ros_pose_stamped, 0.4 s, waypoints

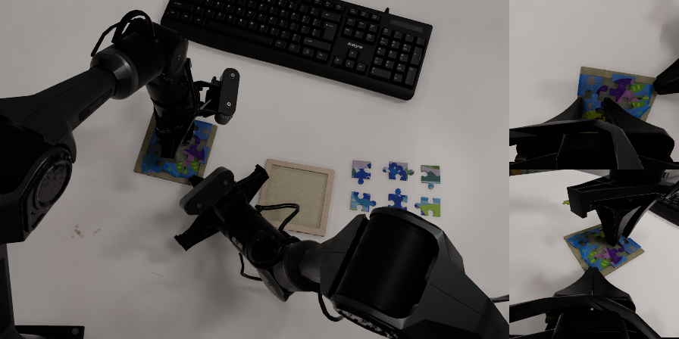R 270 95 14, 62 61 -50, 70 -72 0, 0. L 362 122 17, -1 -3 -100, -100 7 1, 29. Camera 7 -9 852, 33 2 -94, 3 -100 -1
right_pose: {position: {x: 0.2700, y: 0.0954, z: 0.0137}, orientation: {x: -0.802, y: -0.327, z: -0.464, w: 0.188}}
right_gripper: {position: 0.0000}
left_pose: {position: {x: 0.3621, y: 0.1216, z: 0.0169}, orientation: {x: 0.681, y: -0.732, z: 0.007, w: 0.016}}
left_gripper: {position: 0.0286}

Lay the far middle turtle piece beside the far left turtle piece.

right_pose: {position: {x: 0.2703, y: 0.0956, z: 0.0138}, orientation: {x: -0.802, y: -0.326, z: -0.464, w: 0.188}}
left_pose: {position: {x: 0.3680, y: 0.1175, z: 0.0346}, orientation: {x: 0.681, y: -0.732, z: 0.015, w: 0.013}}
left_gripper: {position: 0.0267}
